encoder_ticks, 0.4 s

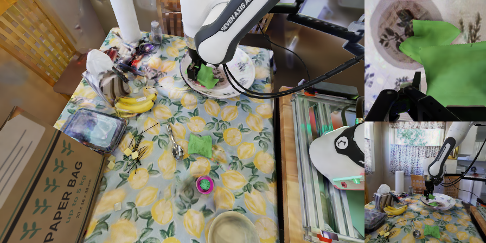R joints -21 28 -8 -126 -14 152 3, 469 -277 104, -9 -14 -98, 30 94 -17, 80. Camera 441 230 638, 9 -44 -89, -98 -20 1
1813,2366,1962,612,1888,3781,2082,80

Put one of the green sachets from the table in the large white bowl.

1774,2454,1944,705,1823,3776,1950,40
